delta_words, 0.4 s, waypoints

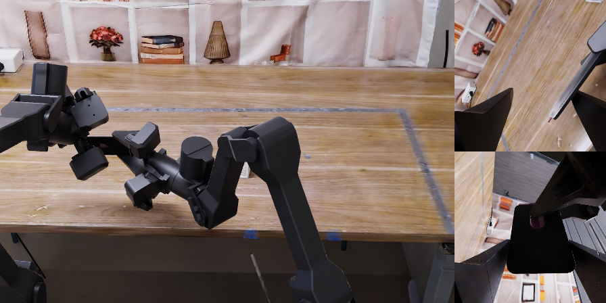R -211 690 1015, -84 -18 51, -1 -94 -33, 61. L -279 668 1027, 18 61 77, 49 63 -61, 66. Camera 855, 0 57 82, 100 0 0

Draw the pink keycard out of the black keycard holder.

R left 1 near 2 ccw 1 close 21 L left 11 up 2 away 1 tipaway 1 close 1
